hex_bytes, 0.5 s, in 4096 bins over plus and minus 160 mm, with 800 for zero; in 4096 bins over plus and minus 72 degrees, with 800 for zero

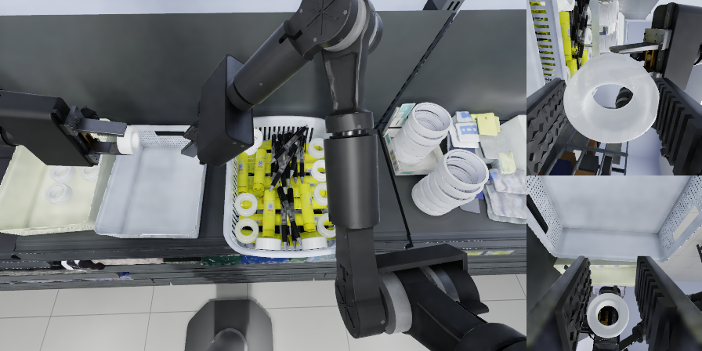R -119 359 241, -65 76 -3, 6 2 -100, 26. L -234 352 242, 99 16 3, 16 -99 3, 48. Camera 554, 1 89 45, 100 -2 0

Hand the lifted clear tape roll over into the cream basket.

A4B68A71C7F4BEA70B5947C06EB3EEBEA8337D07B2
